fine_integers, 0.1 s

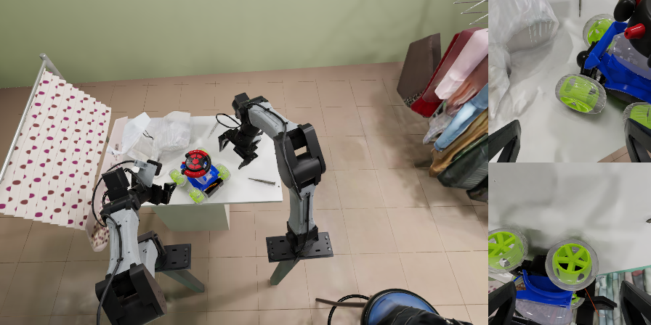R 306 -31 93, -15 44 -88, -71 -67 -21, 89. L 231 208 95, 67 -38 -64, -44 -90 8, 89. Camera -196 -41 941, 49 -3 -87, -8 -100 -1
30555,-3083,9317,-25376,10305,4481,8934,23120,20816,9507,25757,-5429,11705,8909

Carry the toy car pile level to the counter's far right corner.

29690,-3020,9092,-25333,10605,5129,8826,23054,20302,9644,25457,-5722,11831,8866
